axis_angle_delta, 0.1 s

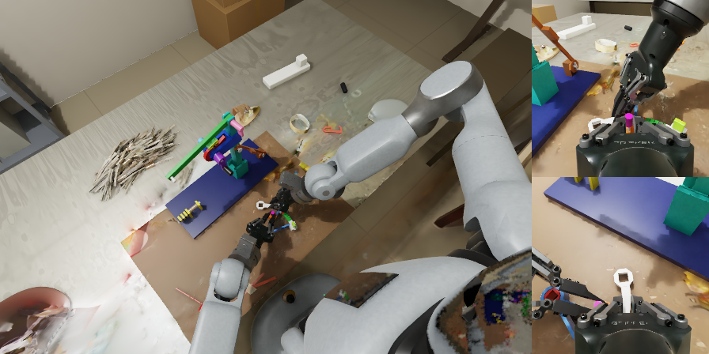R 414 -73 23, 34 33 -88, 68 -74 -1, 14. L 376 -54 56, 43 -75 -51, -87 -50 0, 12. Camera 138 129 960, 36 -24 -90, -55 -83 0

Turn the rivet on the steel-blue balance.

right gripper: 0.0
left position: 0.1 0.0 0.3; rotation: -0.57 -0.81 0.11 0.3; gripper: 0.0
